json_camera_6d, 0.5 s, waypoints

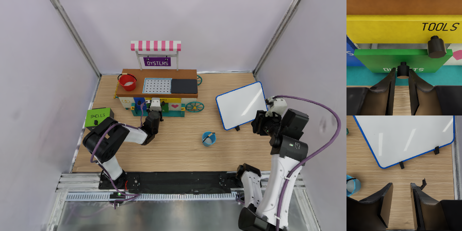R 375 33 701, 2 -42 91, 100 -2 -3, 31. L -95 -33 940, 4 -71 71, 100 2 -4, 18. Camera 863, -2 -51 -86
{"right": {"position": [0.375, 0.033, 0.701], "rotation": [-0.029, -0.908, -0.417, 0.999, -0.020, -0.027], "gripper": 0.031}, "left": {"position": [-0.095, -0.033, 0.940], "rotation": [-0.011, -0.708, -0.706, 0.999, 0.020, -0.037], "gripper": 0.018}}

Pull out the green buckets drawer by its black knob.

{"right": {"position": [0.375, 0.033, 0.701], "rotation": [-0.029, -0.909, -0.417, 0.999, -0.020, -0.026], "gripper": 0.031}, "left": {"position": [-0.098, 0.038, 0.898], "rotation": [-0.018, -0.713, -0.701, 0.999, 0.013, -0.039], "gripper": 0.004}}
